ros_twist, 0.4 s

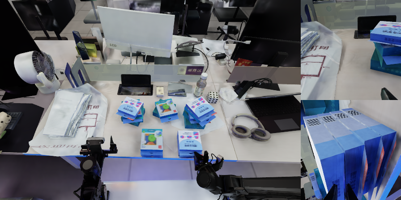R 176 -154 81, 88 21 -42, -44 3 -90, 10. L 244 313 142, 99 5 -15, 4 -100 -7, 88. Camera -99 62 858, 63 1 -77, -1 -100 -2

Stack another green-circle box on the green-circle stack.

right_twist: {linear: {x: -0.043, y: -0.003, z: 0.060}, angular: {x: -0.05, y: 0.05, z: 0.01}}
right_gripper: {position: 0.015}
left_twist: {linear: {x: 0.000, y: 0.000, z: 0.000}, angular: {x: 0.00, y: 0.00, z: 0.00}}
left_gripper: {position: 0.088}
